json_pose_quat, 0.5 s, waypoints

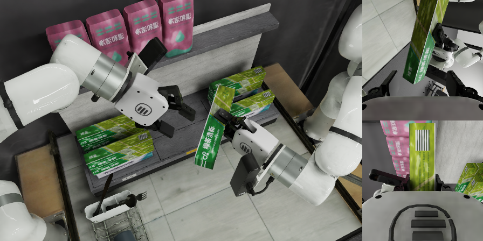R -4 -39 425, 90 43 0, 0 0 -100, 39. L -11 70 485, -54 -63 -55, -15 -57 81, 73. Camera -322 210 1070, 47 -21 -86, -40 -92 1
{"right": {"position": [-0.004, -0.039, 0.425], "rotation": [0.598, -0.598, 0.377, -0.378], "gripper": 0.039}, "left": {"position": [-0.011, 0.070, 0.485], "rotation": [0.419, 0.859, -0.197, -0.219], "gripper": 0.073}}

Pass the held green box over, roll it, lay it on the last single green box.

{"right": {"position": [-0.005, -0.039, 0.425], "rotation": [0.597, -0.599, 0.377, -0.377], "gripper": 0.026}, "left": {"position": [-0.004, 0.084, 0.492], "rotation": [0.355, 0.864, -0.305, -0.186]}}
